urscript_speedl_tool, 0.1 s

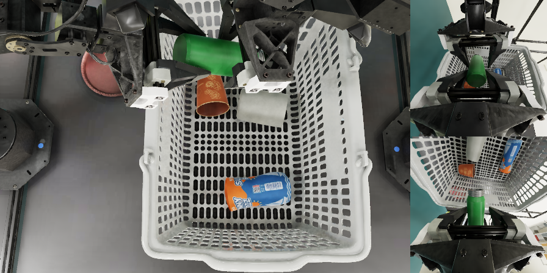R 30 456 218, -33 94 -6, 15 -1 -99, 60. L -16 434 218, 85 52 10, 11 1 -99, 48. Camera 794, -1 97 24, 100 1 0

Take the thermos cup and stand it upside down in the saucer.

speedl(in_tool([0.024, 0.007, -0.121, 0.02, -0.33, -0.04]), a=5) # right
rq_move(0) # right
speedl(in_tool([0.006, -0.005, -0.096, 0.00, 0.00, 0.00]), a=5) # left
rq_move(232) # left
